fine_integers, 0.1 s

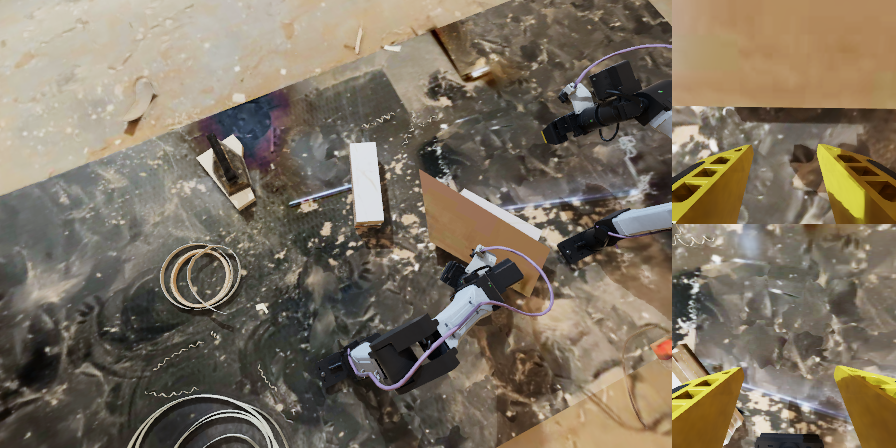R 319 -388 184, 34 1 -94, 4 -100 0, 89. L 68 28 65, 20 -27 -94, -81 -59 -1, 64. Camera 114 395 1023, 25 -11 -96, -42 -91 0
31861,-38756,18385,-30931,-603,-5341,8867,6794,2848,6465,26335,-13489,4522,6409

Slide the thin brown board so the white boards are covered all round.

31857,-38756,18386,-30933,-624,-5340,8794,6757,2545,6581,26198,-13494,4620,6444
